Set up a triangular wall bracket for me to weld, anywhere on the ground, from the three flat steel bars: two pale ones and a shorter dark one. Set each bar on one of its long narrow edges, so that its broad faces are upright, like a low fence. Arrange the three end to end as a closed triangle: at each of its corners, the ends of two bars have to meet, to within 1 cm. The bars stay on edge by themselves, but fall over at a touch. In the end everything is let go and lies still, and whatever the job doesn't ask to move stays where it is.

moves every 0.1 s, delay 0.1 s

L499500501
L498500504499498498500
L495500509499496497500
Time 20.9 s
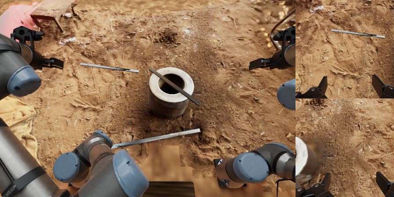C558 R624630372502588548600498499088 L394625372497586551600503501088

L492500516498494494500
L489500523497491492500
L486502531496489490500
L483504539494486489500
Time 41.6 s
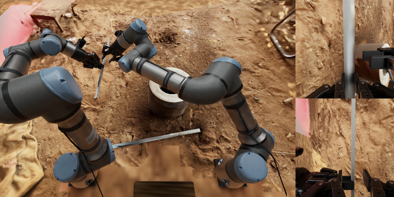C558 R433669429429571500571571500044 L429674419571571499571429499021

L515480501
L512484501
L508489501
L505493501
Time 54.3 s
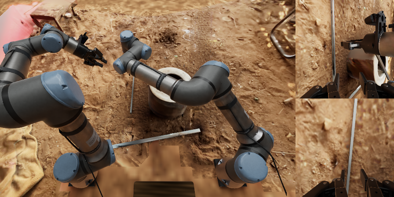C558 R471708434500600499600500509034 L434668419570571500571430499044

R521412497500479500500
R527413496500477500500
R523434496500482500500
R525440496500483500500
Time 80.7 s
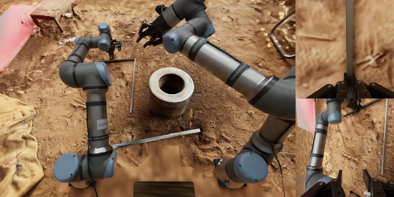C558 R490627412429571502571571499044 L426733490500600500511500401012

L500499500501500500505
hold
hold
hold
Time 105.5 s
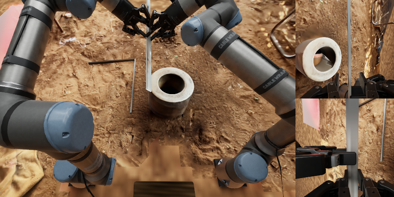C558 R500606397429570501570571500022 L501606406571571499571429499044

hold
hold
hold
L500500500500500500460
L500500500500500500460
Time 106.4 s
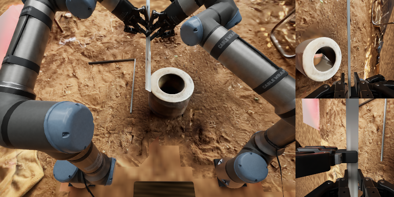C558 R500606397429570501570571500022 L501606406571571499571429499015

L500500500500500500493
L501499500500500500495
L501499500500500500495
L501499500500500500495
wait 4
R500500499500500500522
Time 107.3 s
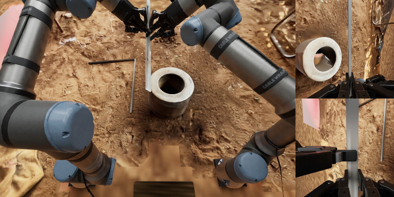C558 R500606397429570501570571500022 L501606406570571499571430499005

R500500499500500500522
R500500499500500500522
R500500500500500500522
R500500500500500500519
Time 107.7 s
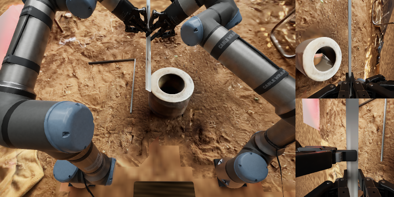C558 R500606397429570501570571500033 L501606406570571499571430499005

hold
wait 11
L495509505499499501495
L482534519497496505495
L461572538495491511495
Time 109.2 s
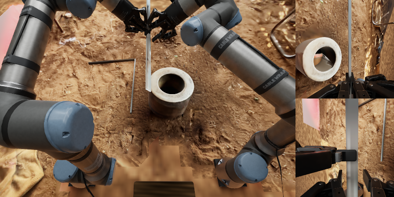C558 R500606397429570501570571500044 L501606406570571499571430499005

L434617558491485519495
L441604550492486517495
L420634556490482522495
L438602540492486517495
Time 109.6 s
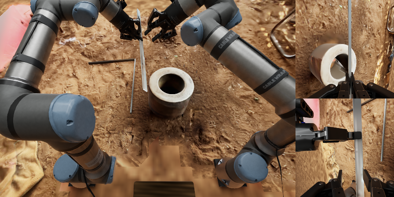C558 R500606397429570501570571500044 L490627418561579502579439509005

L415633543491481522495
L433603530493485517495
L408633529491480523495
L428603520493485518495
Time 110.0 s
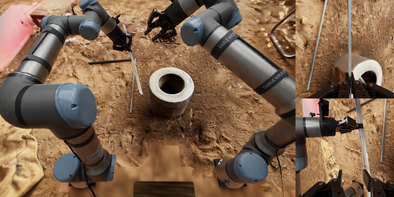C558 R500606397429570501570571500044 L475652428549587504585452522005

L405629515491480523495
L427599508493485518495
L408619500491480522495
L430590497493485517495
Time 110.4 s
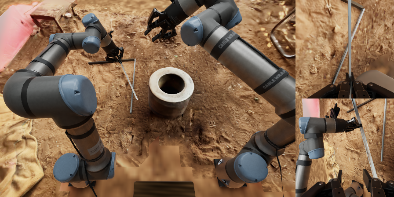C558 R500606397429570501570571500044 L453683434530595505587470539005

L416603489492482520495
L412604481493481521495
L429583482494484517495
L434576478495485517495
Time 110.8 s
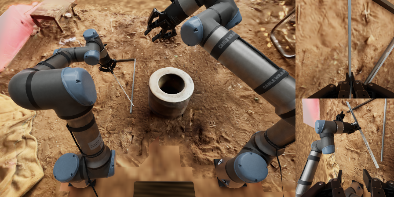C558 R500606397429570501570571500044 L434707433514599503584487553005

L449557480496489513495
L465540485497492509495
L478525490498495506495
L488514494499497503495
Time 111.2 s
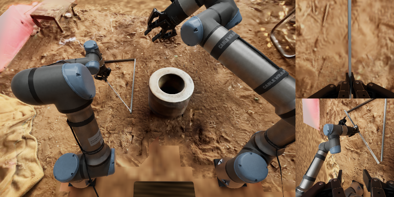C558 R500606397429570501570571500044 L421720429503600501579497561005

L494508496
L497505497
L498503498
L499502499
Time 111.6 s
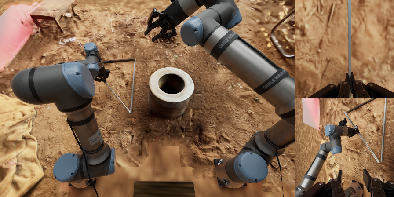C558 R500606397429570501570571500044 L418724428501600501578499563005

hold
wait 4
L500500500500501500495
L500501499500502500495
hold
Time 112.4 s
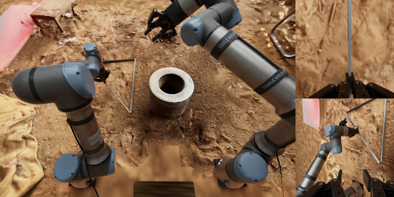C558 R500606397429570501570571500044 L418724428500600500578500563005

hold
L499501499500499500495
L499502499
L499503500
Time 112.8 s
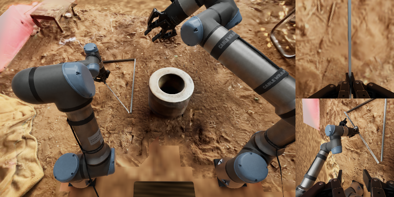C558 R500606397429570501570571500044 L418724428500600500579500562005

L500503500
L500504500
L500504500
L500504500
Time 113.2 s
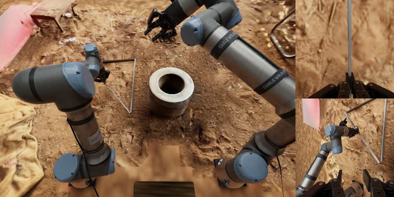C558 R500606397429570501570571500044 L418725428500600500578500563005

L500504500
L500504500
L500504500
L500505500
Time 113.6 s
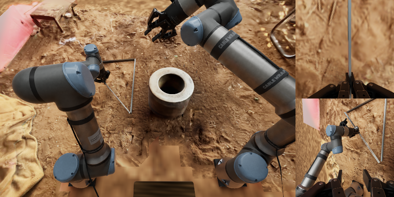C558 R500606397429570501570571500044 L418726428500600500578500563005

L500505500
L500505500
L500504500
L500504500
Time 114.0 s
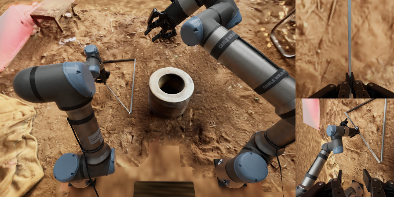C558 R500606397429570501570571500044 L418727428500600500578500563005

L500504500
L500504500
L500504500
L500504500
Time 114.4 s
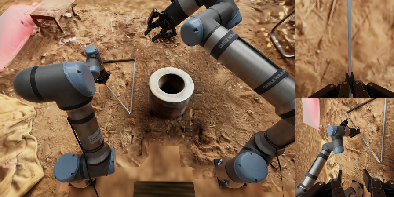C558 R500606397429570501570571500044 L418728428500600500578500563005

L500504500
L500504500
L500504500
L500504501
